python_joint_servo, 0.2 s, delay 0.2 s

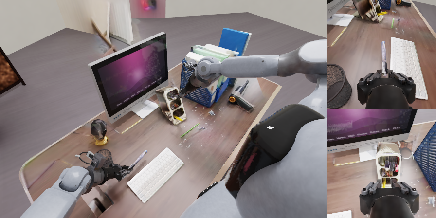R joints -107 -42 63 93 142 -37 21, 610 -311 221, 48 5 -87, 7 -100 -1, 25. L joints -13 -29 69 -98 -60 21 32, 463 87 57, 14 -70 -70, -94 -32 14, 18. Camera 31 179 879, 59 -39 -71, -54 -84 0
right.servo_j([-1.865, -0.725, 1.104, 1.628, 2.485, -0.639, 0.370])
right.gripper.move(0.025)
left.servo_j([-0.230, -0.508, 1.201, -1.715, -1.055, 0.361, 0.554])
left.gripper.move(0.018)

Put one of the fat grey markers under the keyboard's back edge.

right.servo_j([-1.871, -0.855, 1.031, 1.510, 2.564, -0.683, 0.297])
left.servo_j([-0.244, -0.474, 1.229, -1.713, -0.945, 0.304, 0.596])
left.gripper.move(0.000)
